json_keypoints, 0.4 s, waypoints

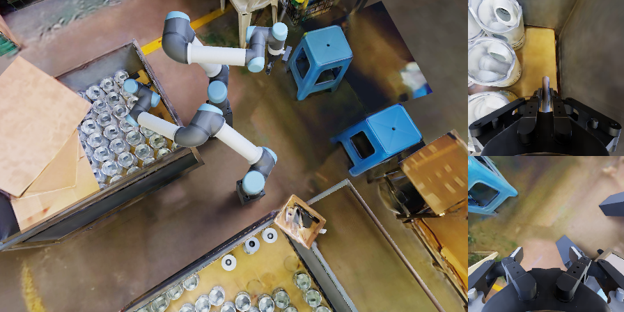R -329 -282 488, 2 1 -100, 68 73 2, 85. L 412 -525 289, -10 -40 -91, -97 -16 17, 15. Camera 173 447 1809, -9 -23 -97, -93 36 0
{"right": {"points": [-331.1, -283.4, 608.3, -364.1, -320.5, 487.1, -292.9, -243.4, 489.6]}, "left": {"points": [424.3, -476.5, 397.9, 395.6, -527.4, 291.7, 429.3, -521.9, 285.7]}}

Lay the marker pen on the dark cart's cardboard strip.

{"left": {"points": [424.6, -475.9, 394.1, 402.7, -525.1, 286.5, 422.2, -521.9, 282.9]}}
